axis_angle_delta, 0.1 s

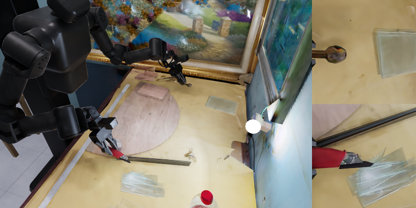R 289 -239 82, 47 -9 -88, -20 -98 0, 31. L 502 402 90, 59 -8 -80, -25 -96 -9, 15. Camera 638 -755 834, -21 75 -63, 96 28 1

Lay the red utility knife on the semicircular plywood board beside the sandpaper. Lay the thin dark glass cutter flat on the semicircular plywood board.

right position: 0.4 1.1 0.1; rotation: -0.04 0.21 0.98 0.8; gripper: 0.0
left position: -0.5 -1.2 0.0; rotation: 0.06 0.04 -1.00 0.8; gripper: 0.0
